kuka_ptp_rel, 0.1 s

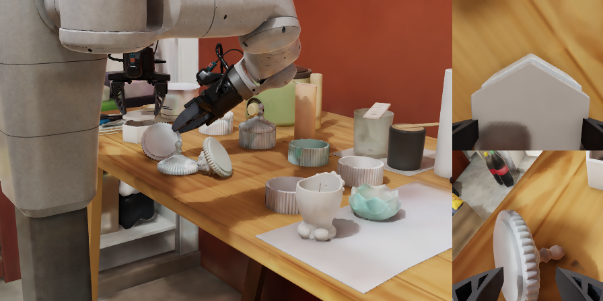R joints -2 -90 -28 -52 72 5 78, 332 143 62, -63 49 -60, 76 55 -34, 38. L joints 125 16 -114 -116 -5 -5 -72, 330 332 69, 1 0 -100, -79 62 0, 79. Camera -332 -934 377, 57 78 -27, 81 -59 1

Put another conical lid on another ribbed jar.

R: PTP_REL {A1 -0.12, A2 -0.17, A3 -0.03, A4 0.02, A5 -0.18, A6 -0.17, A7 -0.01}
R: GRIP(0.0)
L: PTP_REL {A1 -0.22, A2 0.79, A3 1.16, A4 0.04, A5 -0.14, A6 0.07, A7 1.07}
L: GRIP(37.6)
